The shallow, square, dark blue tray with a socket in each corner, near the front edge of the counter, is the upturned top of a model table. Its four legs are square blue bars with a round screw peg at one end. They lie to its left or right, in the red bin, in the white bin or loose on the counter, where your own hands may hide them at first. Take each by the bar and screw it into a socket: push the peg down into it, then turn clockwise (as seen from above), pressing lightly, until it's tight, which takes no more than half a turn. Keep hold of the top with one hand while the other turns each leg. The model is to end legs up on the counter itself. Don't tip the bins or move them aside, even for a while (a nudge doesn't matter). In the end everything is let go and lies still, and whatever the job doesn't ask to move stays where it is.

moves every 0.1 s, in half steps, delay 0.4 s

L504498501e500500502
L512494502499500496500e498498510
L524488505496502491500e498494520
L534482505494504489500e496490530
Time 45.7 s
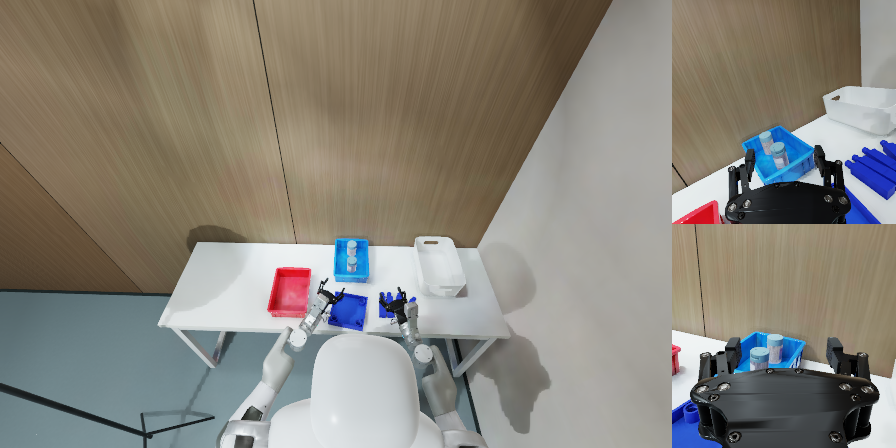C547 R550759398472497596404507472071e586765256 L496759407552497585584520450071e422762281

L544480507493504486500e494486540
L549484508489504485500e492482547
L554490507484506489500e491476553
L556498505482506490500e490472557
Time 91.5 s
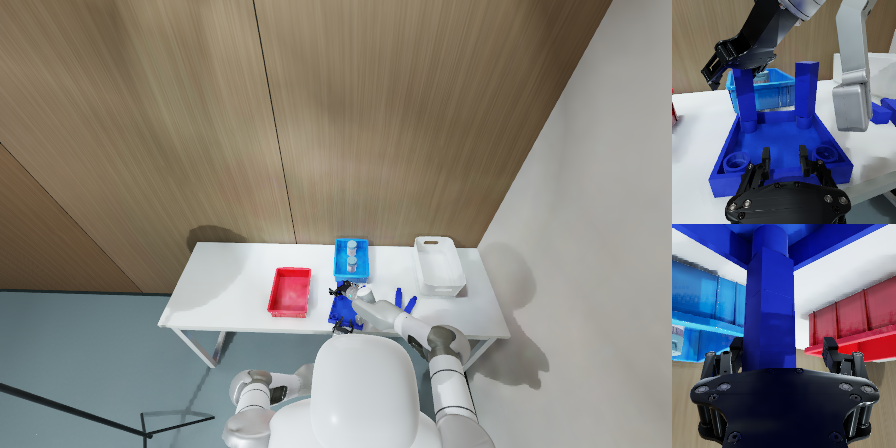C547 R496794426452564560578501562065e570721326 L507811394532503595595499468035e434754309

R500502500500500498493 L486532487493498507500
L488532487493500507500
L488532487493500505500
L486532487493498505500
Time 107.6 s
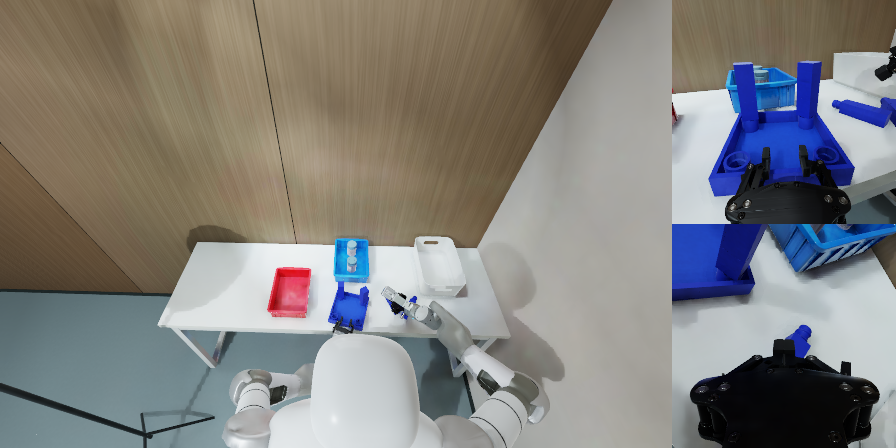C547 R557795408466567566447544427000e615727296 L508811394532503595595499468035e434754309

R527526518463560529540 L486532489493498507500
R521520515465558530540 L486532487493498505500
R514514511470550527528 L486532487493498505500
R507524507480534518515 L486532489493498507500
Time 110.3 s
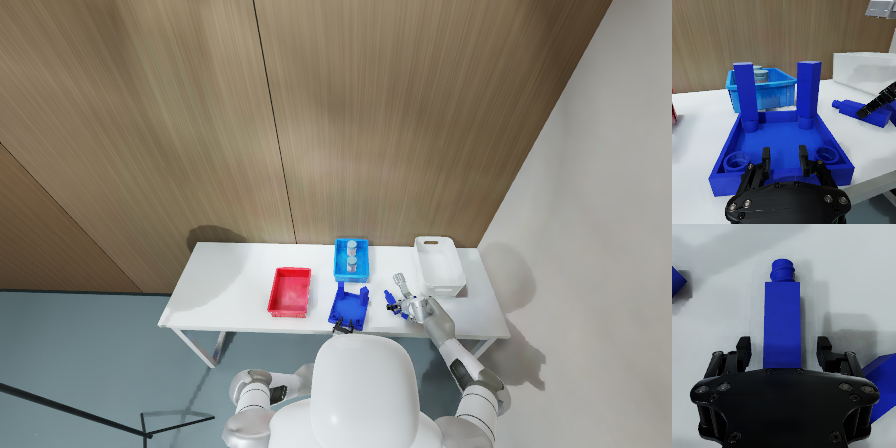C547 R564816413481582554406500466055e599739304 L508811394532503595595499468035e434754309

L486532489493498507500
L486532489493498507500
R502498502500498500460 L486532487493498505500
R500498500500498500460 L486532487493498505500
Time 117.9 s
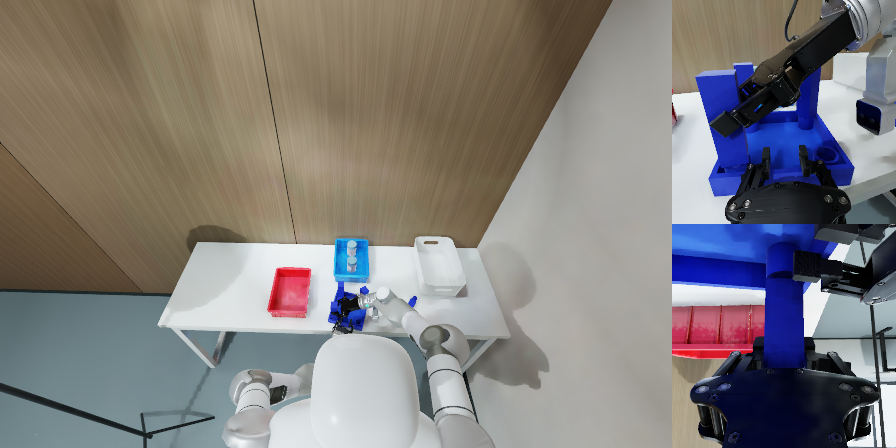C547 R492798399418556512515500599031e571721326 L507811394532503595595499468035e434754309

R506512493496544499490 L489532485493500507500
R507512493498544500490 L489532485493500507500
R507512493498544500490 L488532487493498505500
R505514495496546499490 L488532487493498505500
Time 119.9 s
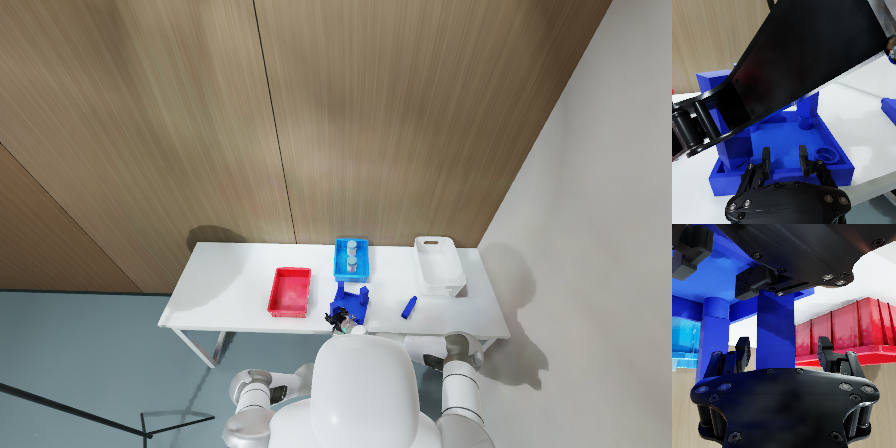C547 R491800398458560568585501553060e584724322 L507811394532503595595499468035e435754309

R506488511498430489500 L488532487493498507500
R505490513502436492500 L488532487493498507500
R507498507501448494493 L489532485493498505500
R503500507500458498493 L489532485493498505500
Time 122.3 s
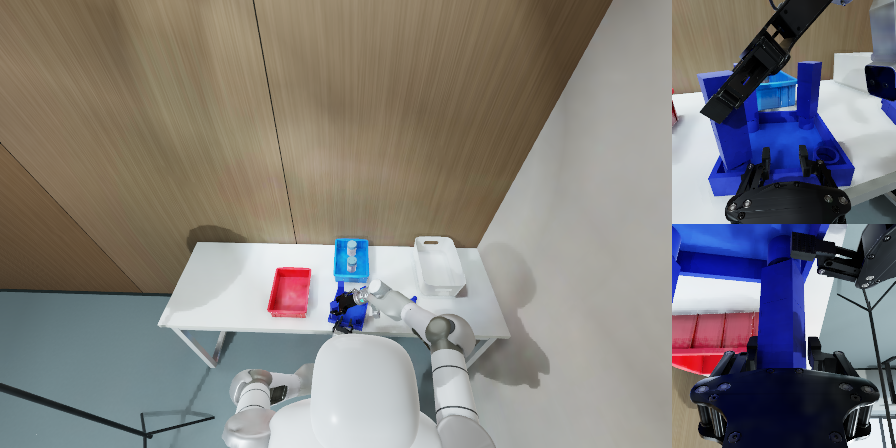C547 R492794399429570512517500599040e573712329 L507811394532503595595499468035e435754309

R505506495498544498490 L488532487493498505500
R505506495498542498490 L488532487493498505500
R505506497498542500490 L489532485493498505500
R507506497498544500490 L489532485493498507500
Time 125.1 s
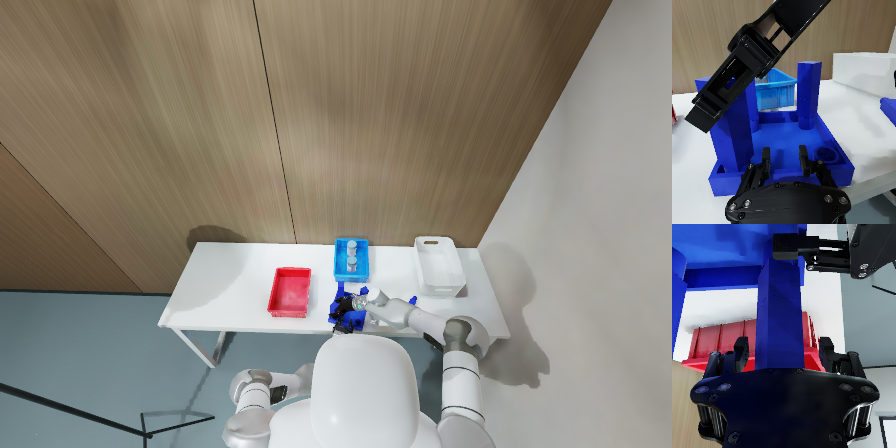C547 R492794398433571523534501594057e581711327 L508811394532503595595499468035e435754309

L486532487493498505500
L486532487493498505500
R500498500500500500460 L486532487493498505500
R500498500500500500460 L486532487493498507500
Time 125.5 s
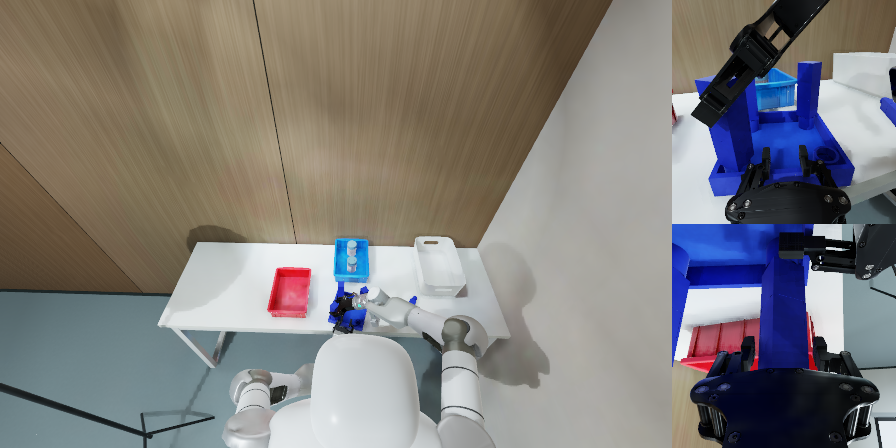C547 R492794399433570523533500594049e580711327 L508811394532503595595499468035e435754309

R500498502500500500460 L486532487493498507500
R500500502500500500460 L486532487493498505500
R500500502500500500460 L486532487493498505500
R502504500500510498490 L486532487493498505500
R502508498500520498490 L486532487493498507500
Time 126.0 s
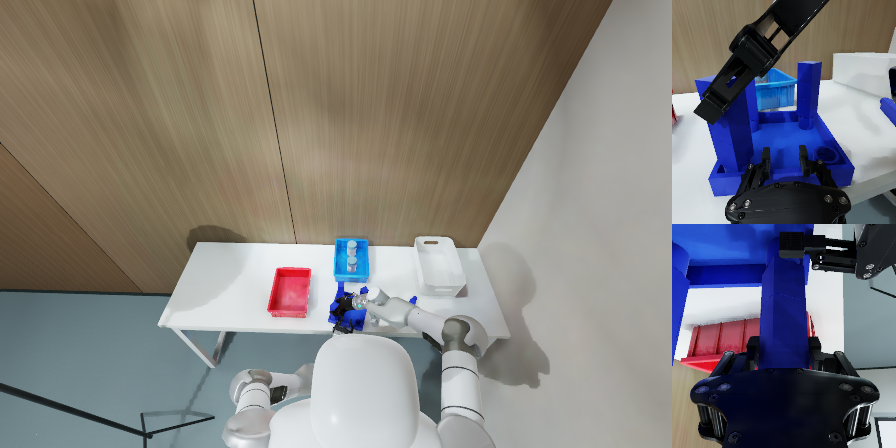C547 R492794399433570523533500594040e580711327 L508811394532503595595499468035e435754309

R505510497500532500490 L486532487493498507500
R505512495500540500490 L486532487493498505500
R507512495498542500490 L486532487493498505500
R507510495498540500490 L486532487493498505500
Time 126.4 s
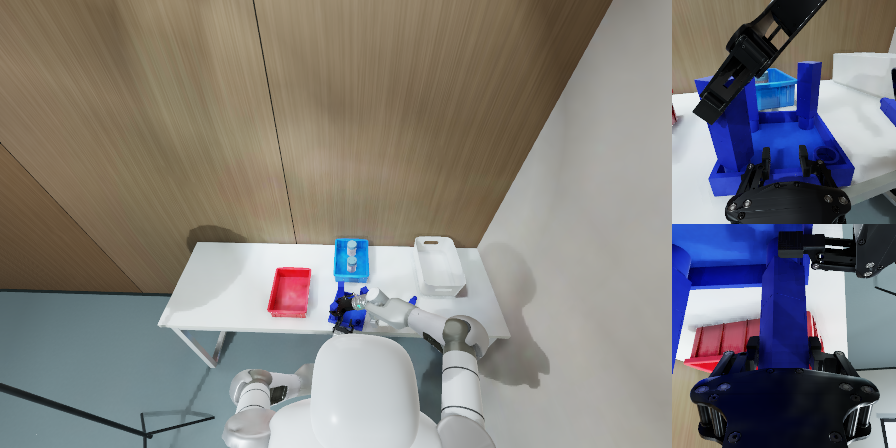C547 R492794399434571526537500593040e581711327 L508811394532503595595499468035e435754309

R505510495498542500463 L486532487493498505500
R505510495498542500464e499542487 L486532487493498505500
R505510495498540500466 L486532487493498507500
R505510497498542500468 L486532487493498507500
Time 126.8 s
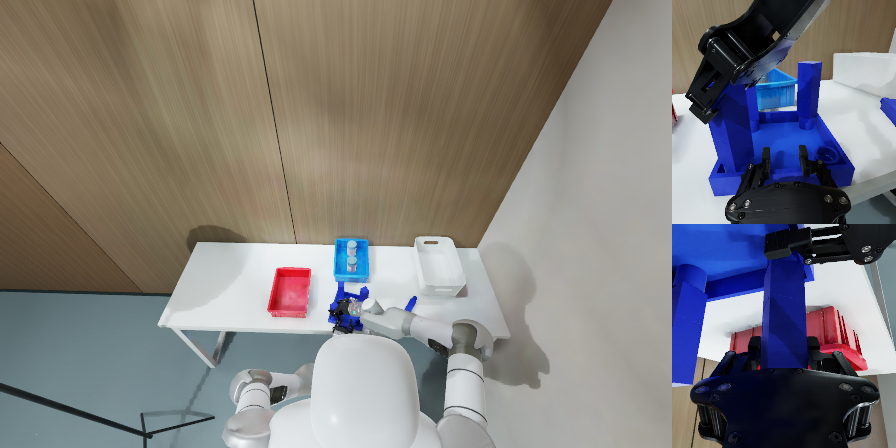C547 R492794399444570544561500579037e585715325 L508811394532503595595499468035e435754309

R503508496498542500470 L486532487493498505500
R500500500500500500470 L486532487493498505500
R500500500500500500470 L484538489493498507500
R507500504500510498490 L488532489493498507500
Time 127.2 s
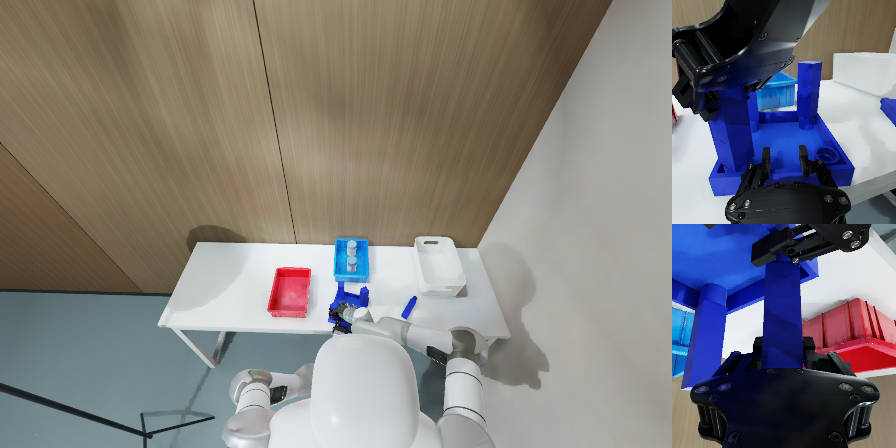C547 R492795399459570559582500557031e585721323 L508811394532503595595499468035e435754309

R502500500500508500490 L484532489493498505500
R502502500 L484532489493498505500
L484532489493498505500
L484532489493496505500
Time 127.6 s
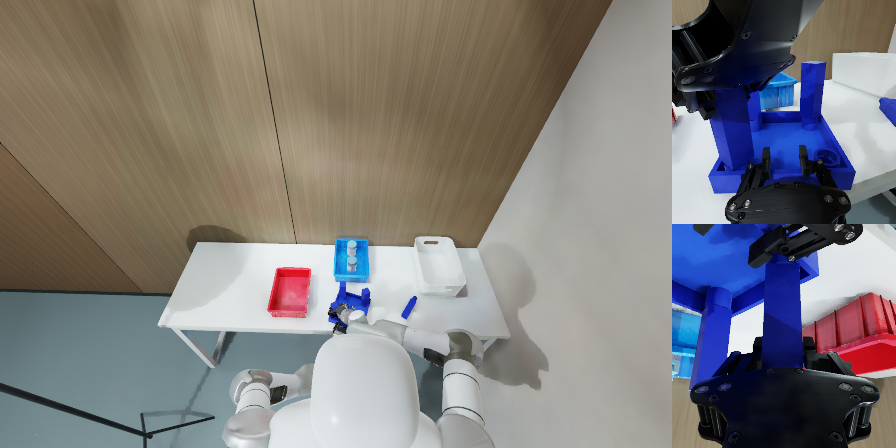C547 R493795400466570562588500548031e583724323 L508811394532503595595499468034e435754309

L484532490493496505500
R500500500500500500525 L484532489493498507500
R500500500500500500525 L484532489493498507500
R500500500500500500522 L484532489493498507500
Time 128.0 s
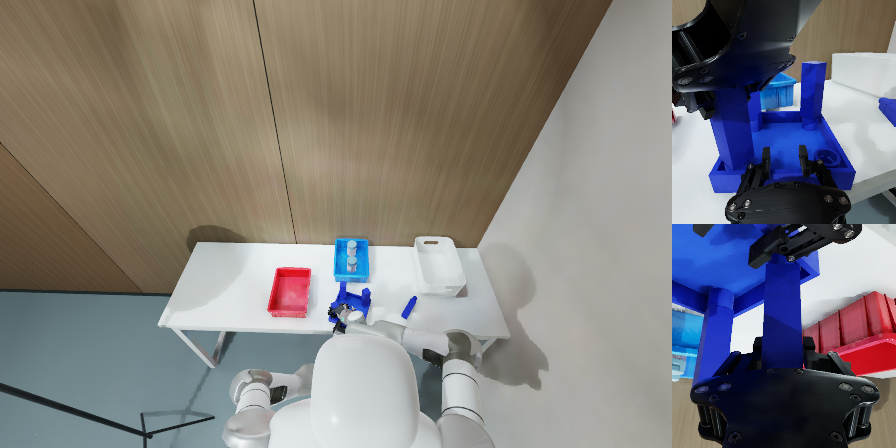C547 R493795400467570563588500547031e582724323 L508811394532503595595499468034e435754309

R500502500500500500506 L484532490493498505500
L484532490493498505500
L484532489493496505500
L484532489491496506500
R511480484499502504500 L484532489491496506500
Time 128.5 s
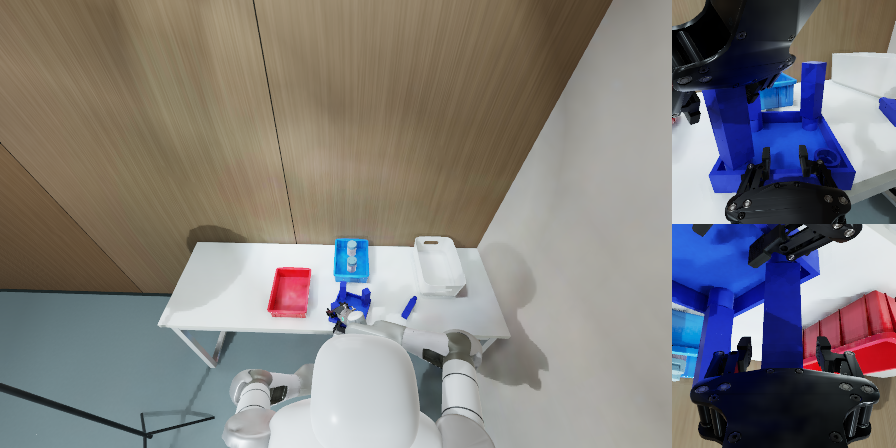C547 R493795400467570563589500546054e582724322 L508811394532503595595499468034e435754309

R523460468500504508500 L484532489493498505500
R548454457500516531500 L484532489493498505500
R566460448496526548500 L484532490493498505500
R588486449489536565500 L484532490493496505500
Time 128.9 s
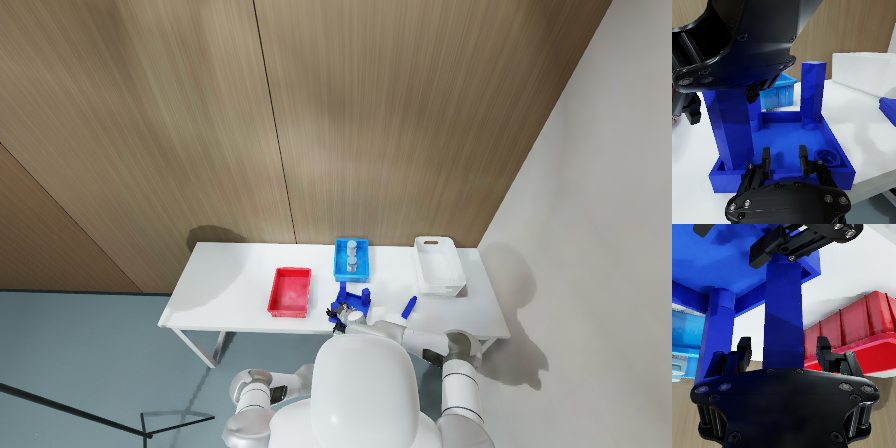C547 R494794399467570563589500546054e584724321 L508811394532503595595499468034e435754309

R587498455486542577500 L484532490493496505500
R591514464482546578500 L484532489493496507500
R583516472480544580500 L484532489493498507500
R581516484476544577500 L484532489493498505500
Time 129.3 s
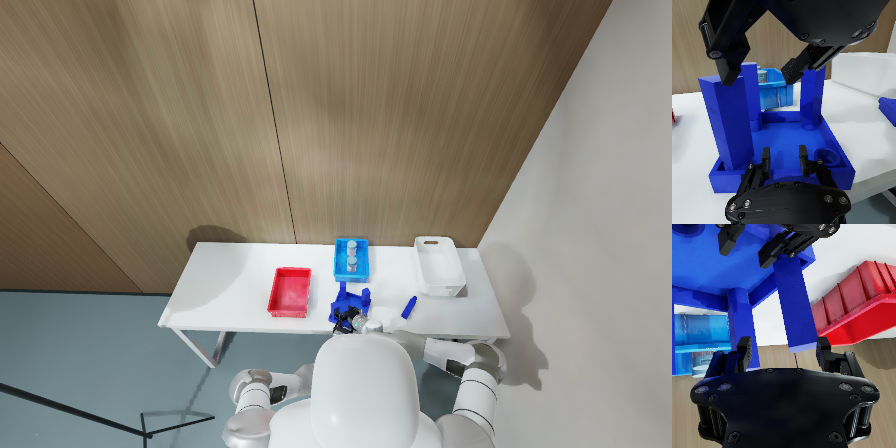C547 R504786391459561568591525533054e600726312 L508811394533503595595499467034e434754309

R580518490473546574500 L484532490493498505500
R574518499471546574500 L484532490493498505500
R573520503469546573500 L484532490493496507500
R572520509469548571500 L484532489493496507500
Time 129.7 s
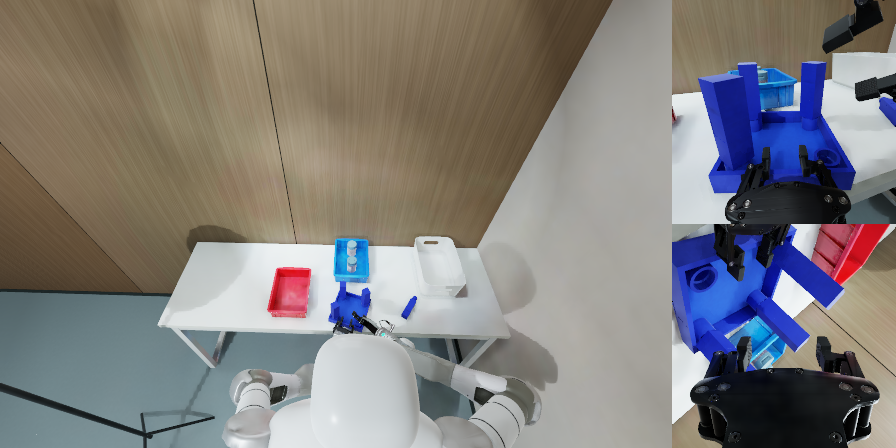C547 R521786385451544575566575500054e615733292 L508811394532503595595499468034e435754309

R567522510467550569500e492534447 L484532489493496507500
R565522511467552569500e485538452 L484532489493498505500
R560520514469554569500 L484532489493498505500
R560520516470556565500 L484532490493498505500
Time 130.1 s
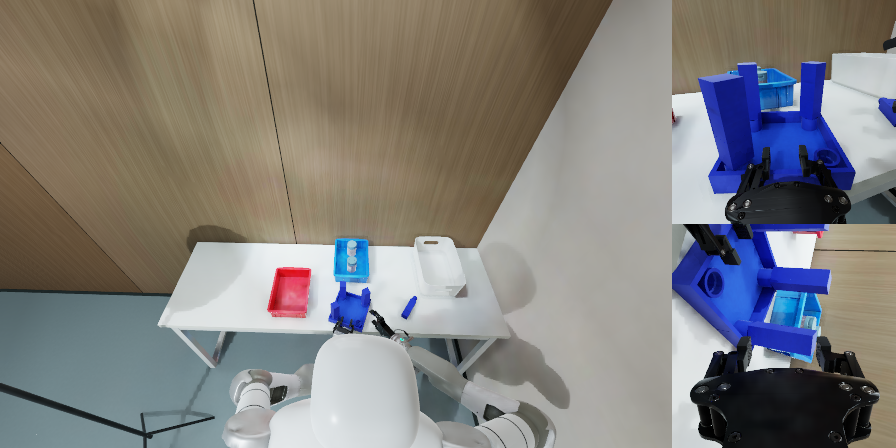C547 R535789386456535583511594466054e618737279 L508811394532503595595499468034e435754309

R557520520471560563500 L484532490493498507500
R557520522473564562500 L484532489493498507500
R555520521473566560500 L484532489493496507500
R554520523477572554500 L484532489493496505500
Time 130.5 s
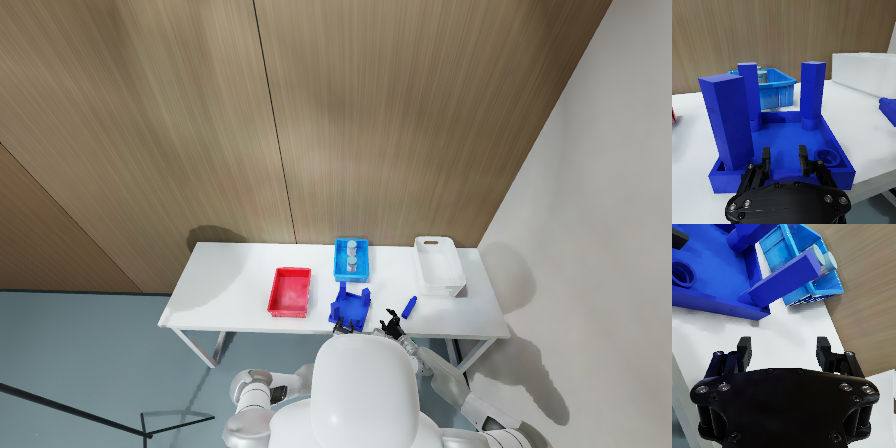C547 R549794389472537588451574453054e615744271 L508811394532503595595499468034e435754309

R552516525478576549500 L484532489493498505500
R546518524483580543500 L484532489493498505500
R548518526486584538500 L484532490493498507500
R536524526492576531500 L484532490493498507500
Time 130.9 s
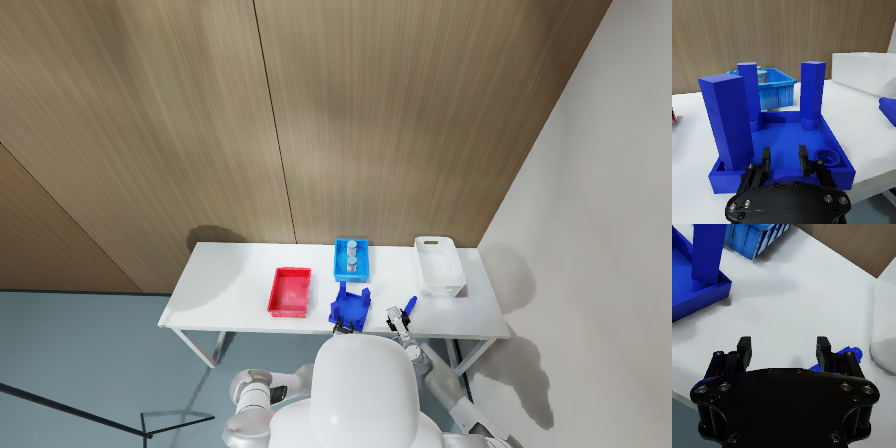C547 R561798393496548588409535477054e603755267 L508811394532503595595499468034e435754309

R530522524498568522500 L484532489493498505500
R521528517499548514500 L484532489493496505500
R511532515500532508500 L484532490493496507500
R511520506500516502500 L484532489493498507500
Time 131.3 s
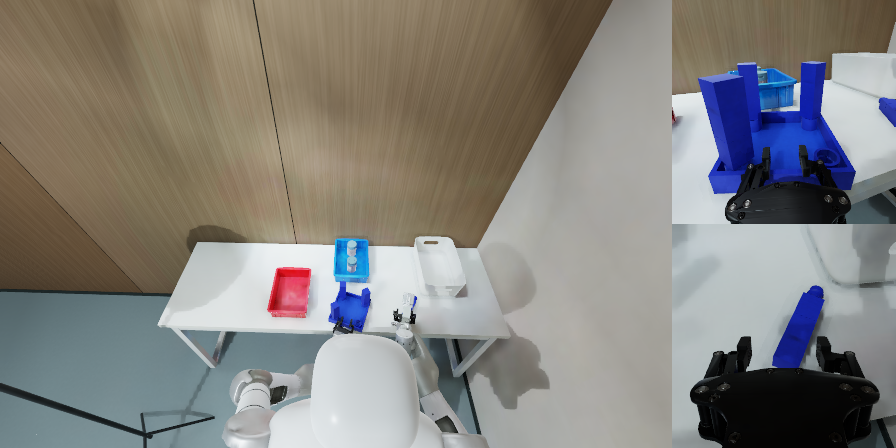C547 R573803397529561574405507531054e579766272 L508811394532503595595499468034e435754309

R499504504e502496511 L484532489493498507500
L484532490493498505500
L484532490493498505500
L484532489493498507500
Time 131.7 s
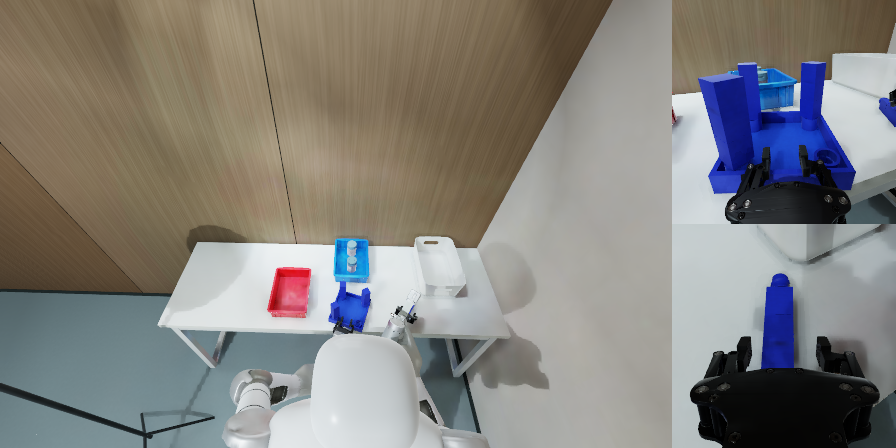C547 R577808400545564562419500558054e564766281 L508811394532503595595499468034e435754309

L484532489493496507500
L484532489493496507500
L484532489493498505500
L484532489493498505500
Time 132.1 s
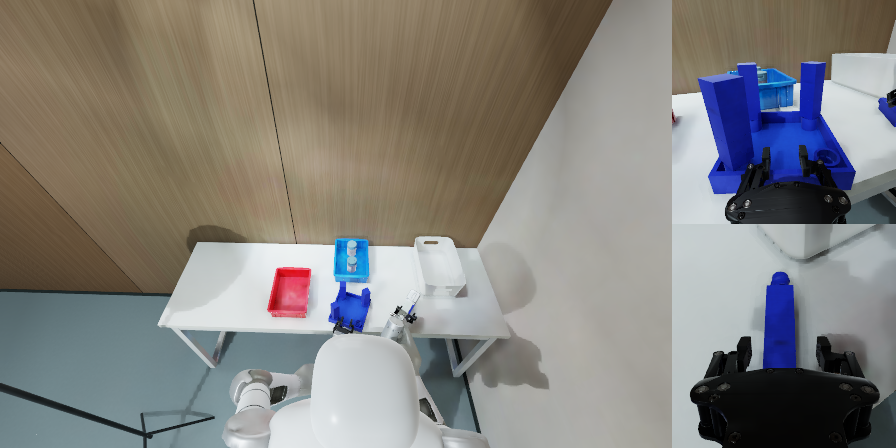C547 R577809400545565562419500559054e564766282 L508811394533503594595499467034e435754309

L484532489493498505500
L484532490493496507500
L484532490493496507500
R500516502 L484532489493498505500
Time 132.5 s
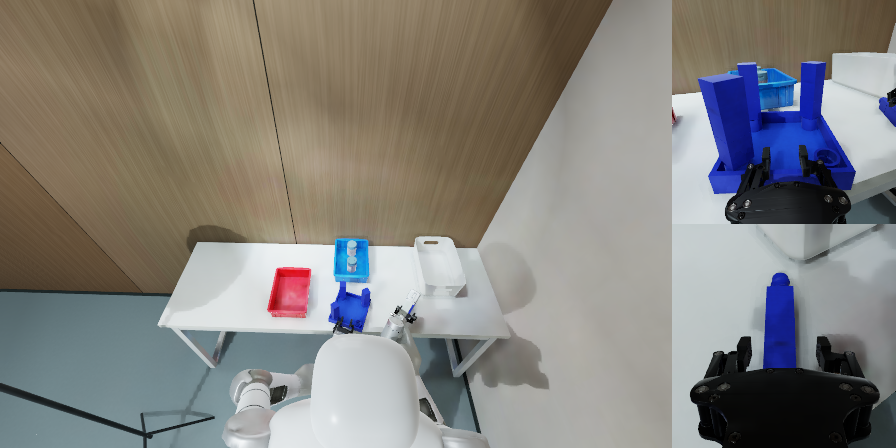C547 R577808401545565562419500559054e564766282 L508811394532503595595499468034e435754309

R501530504 L484532489493498505500
R501532504 L484532489493498507500
R503524505 L484532489493498507500
R503518505e524494511 L484532489493498505500
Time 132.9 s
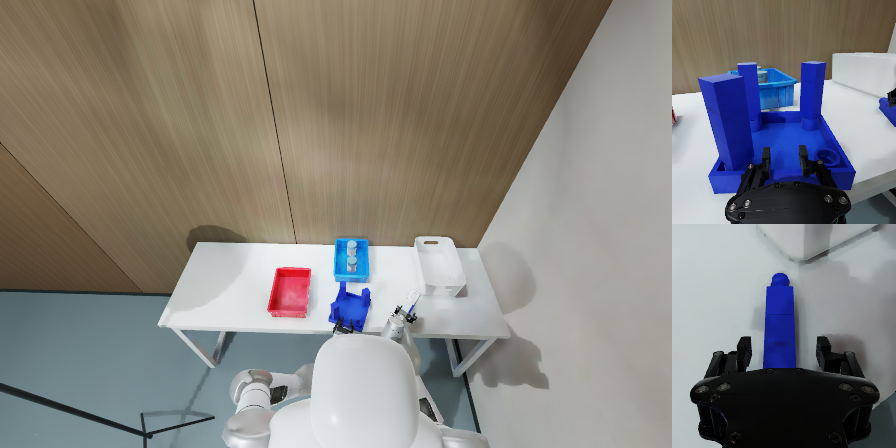C547 R577809401545565562420500559054e564766282 L508811394532503595595499468034e435754309

R503518505e526494513 L484532489493496505500
R507516506 L484532490493496505500
R501518506 L484532489493498507500
R501510504 L484532489493498507500
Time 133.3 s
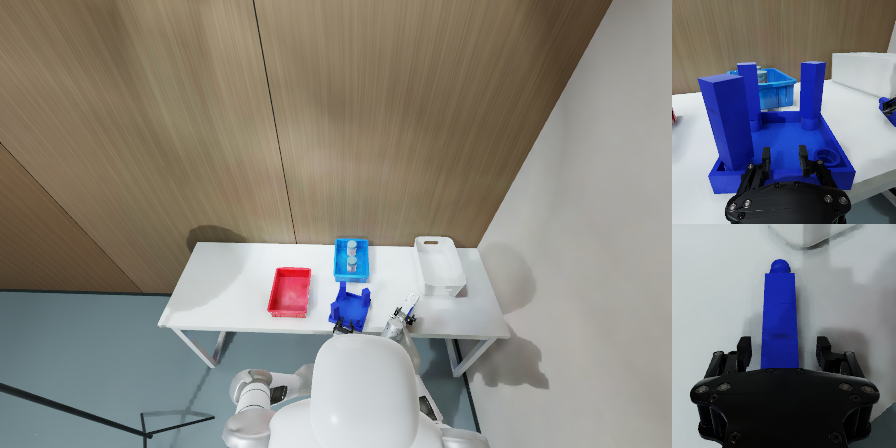C547 R577815401545565561420499559054e565765283 L508811394532503595595499468034e435754309

L484532489493498507500
L484532489493498505500
L484532489493498505500
L484532489493498505500
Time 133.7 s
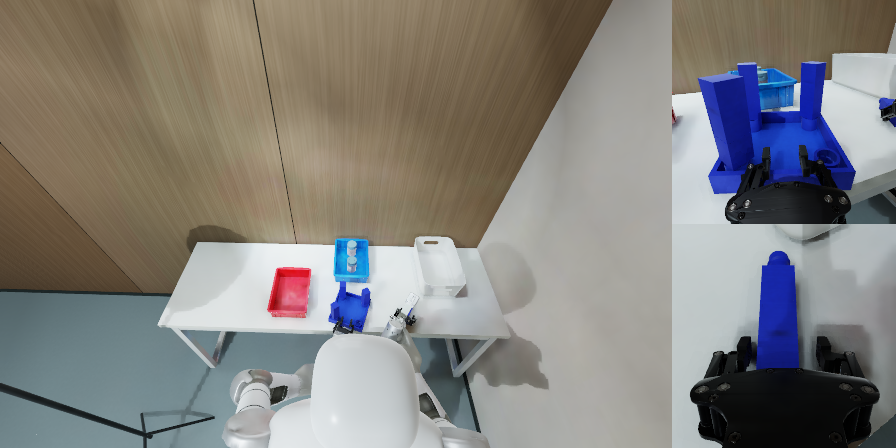C547 R578818402545565561420500559054e568765285 L508811394532503595595499468034e435754309

R498500500500500500460 L484532489493496507500
R498500500500500500460 L484532489493496507500
R498500500500500500460 L484532489493498505500
R498500500500500500470 L484532489493498505500
R498500500500500500470 L484532490493498505500
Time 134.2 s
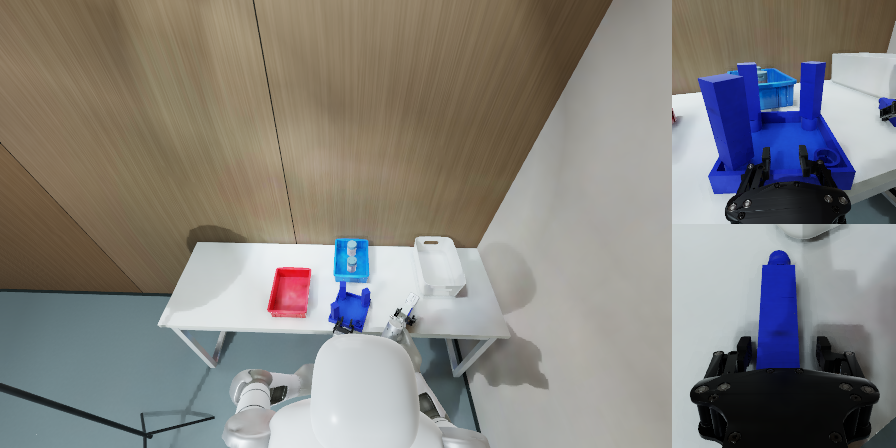C547 R578818402545565561420500559049e568765285 L508811394532503595595499468034e435754309

R500500500500500500470 L484532490493498507500
L484532489493498507500
L484532489493496507500
L484532489493496505500
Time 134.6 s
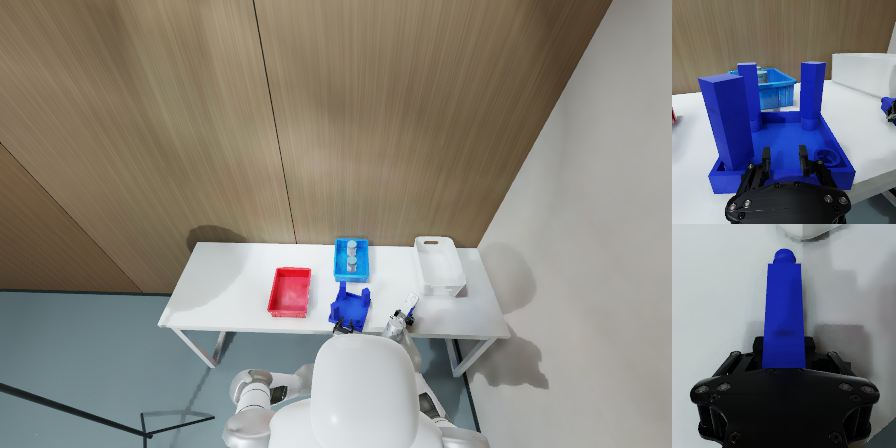C547 R578818402545565562419500559031e568765285 L508811394532503595595499468034e435754309

L484532489493498505500
L484532489493498505500
L484532489493498507500
L484532490493498507500
L484532489493498505500
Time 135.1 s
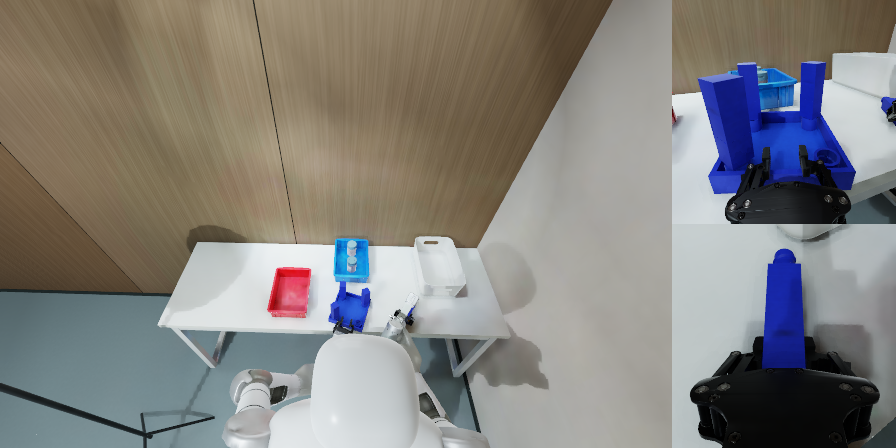C547 R578818402545565562419500559031e568765285 L508811394532503595595499468034e435754309

R493478494497494495490 L484532489493498505500
R486456489494486491490 L484532490493496505500
R476442487486462477490 L484532490493496507500
R471442484479442463490 L484532489493498507500
R468448485477430454490 L484532489493498507500
R466458487476426450490 L484532489493498507500
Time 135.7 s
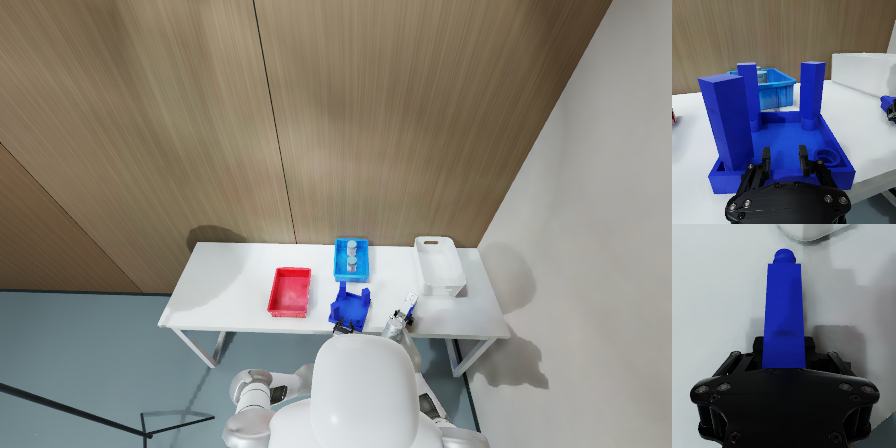C547 R577815402545565562418503557031e569765284 L508811394533503595595499467034e435754309

R469462490478426447490 L484532489493498505500
R471464492483424445490 L484532489493498505500
R473468492485422446490 L484532489493496505500
R475468493485424444490 L484532490493496507500
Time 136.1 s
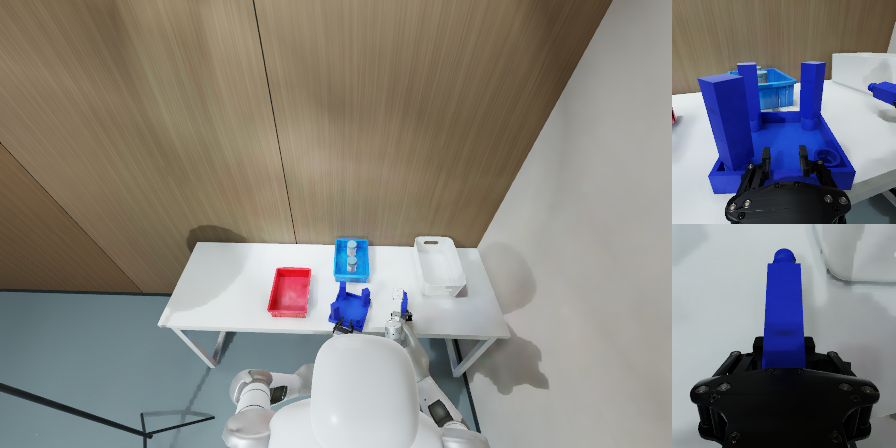C547 R570805398534565568407533516031e582762282 L508811394532503595595499468034e435754309

R475468493489424443490 L484532489493498507500
R473468494491422445490 L484532489493498507500
R475472493493422445490e548368553 L484532489493498505500
R476470497497420446490 L484532489493498505500
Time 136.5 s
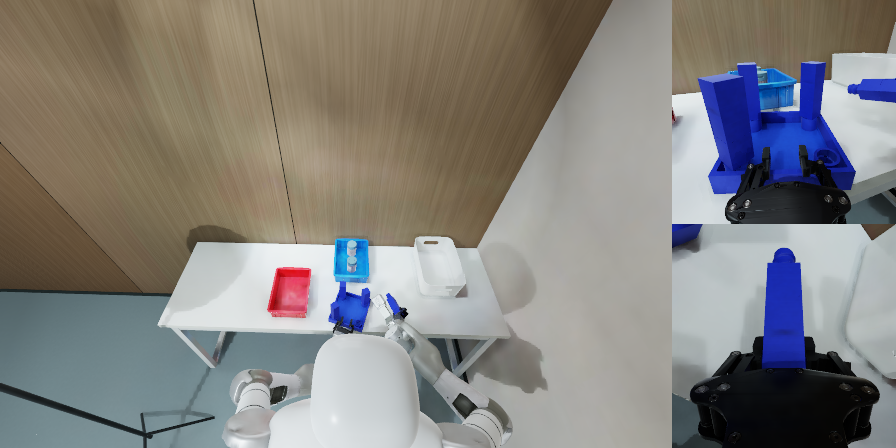C547 R563800396518564574432563462031e603748289 L508811394532503595595499468034e435754309

R476472497499420447490 L484532489493498505500
R478474496500422449490 L484532489493496507500
R476476495502420451490 L484532489493496507500
R476476497503418454490 L484532489493498507500
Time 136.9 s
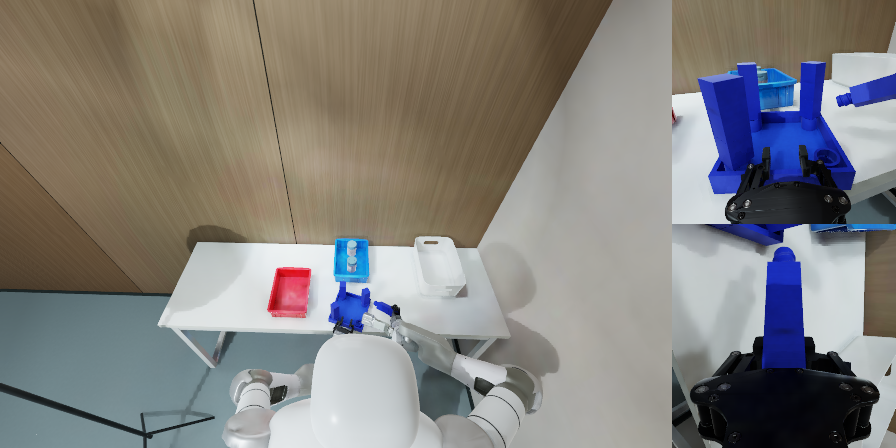C547 R556795394500566576492575435031e615724299 L508811394532503595595499468034e435754309

R477478501507420456490 L484532489493498505500
R477480501510418459490e499460506 L484532490493498505500
R471482500512416464490e494470509 L484532490493498505500
R471482502513416466490 L484532489493498507500
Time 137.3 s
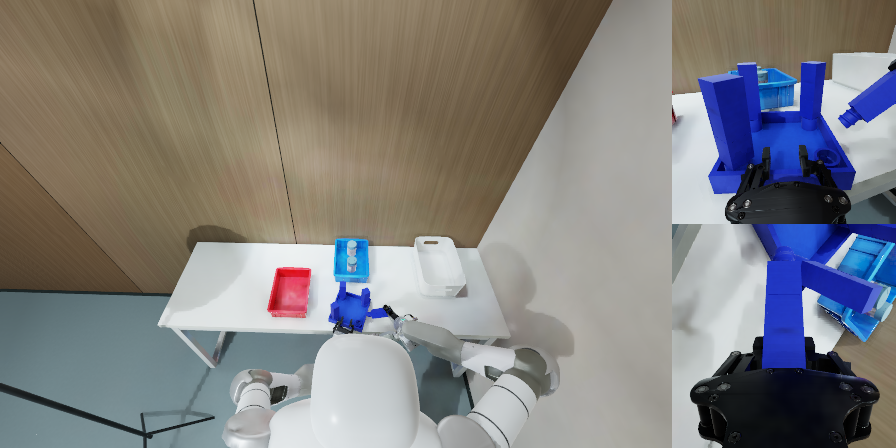C547 R548791392479569569555567450031e617706304 L508811394532503595595499468034e435754309

R469482504514416470490 L484532489493496507500
R467482503516414473490 L484532489493496507500
R467484503517414475490 L484532489493498505500
R465484503519414479490 L484532489493498505500
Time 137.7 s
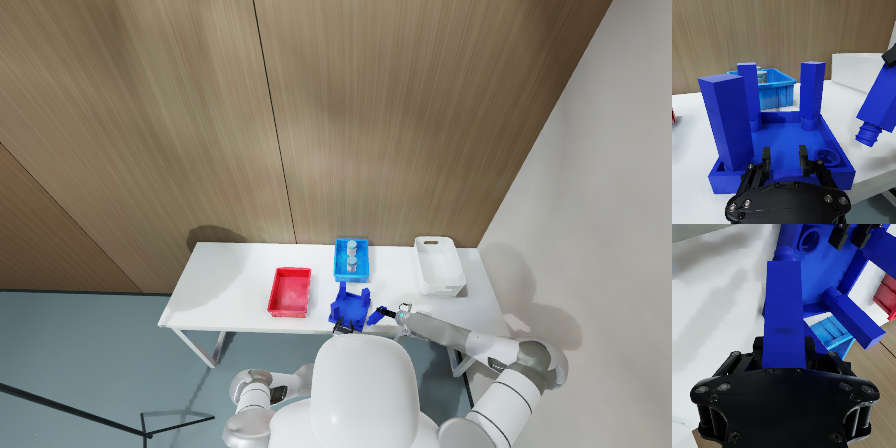C547 R542788391460573555588547502031e616697306 L508811394533503595595499468034e435754309

R463486503520412484490e451498541 L484532490493498505500
R463488503521412488490e442508543 L484532490493498507500
R457490501519412496490 L484532489493498507500
R455494499521410498490 L484532489493496507500
